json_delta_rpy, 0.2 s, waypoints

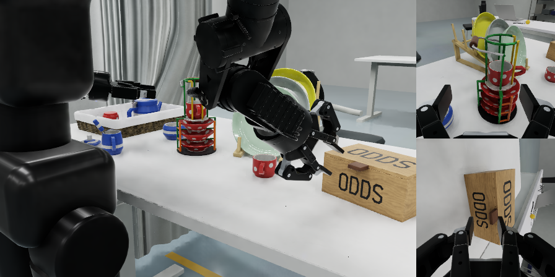R 306 -380 95, 81 -20 -55, 51 -23 83, 39. L 372 131 153, 76 -63 -13, -64 -77 0, 85. Camera -315 -654 304, 73 64 -26, 66 -75 0

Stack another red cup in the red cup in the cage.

{"right": {"position": {"x": 10.0, "y": 66.0, "z": -12.6}, "rotation": {"roll": 24.9, "pitch": 9.6, "yaw": -6.7}, "grip": 0.37}, "left": {"position": {"x": 0.1, "y": -0.8, "z": -0.1}, "rotation": {"roll": 0.3, "pitch": 0.4, "yaw": 0.0}}}
